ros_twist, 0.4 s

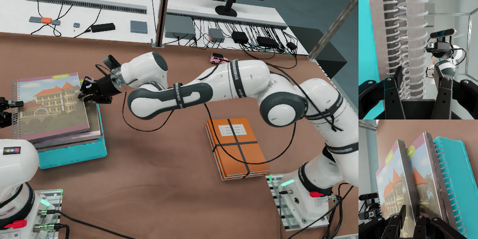R 357 358 187, 14 76 -64, -10 -63 -77, 22. L 309 554 174, 23 -97 -1, 0 -1 100, 53. Camera -251 201 865, 58 -23 -78, -14 -97 18

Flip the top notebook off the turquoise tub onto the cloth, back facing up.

right_twist: {linear: {x: 0.004, y: -0.016, z: 0.002}, angular: {x: 0.00, y: 0.00, z: 0.00}}
right_gripper: {position: 0.022}
left_twist: {linear: {x: 0.001, y: 0.002, z: -0.001}, angular: {x: 0.00, y: 0.00, z: 0.00}}
left_gripper: {position: 0.048}
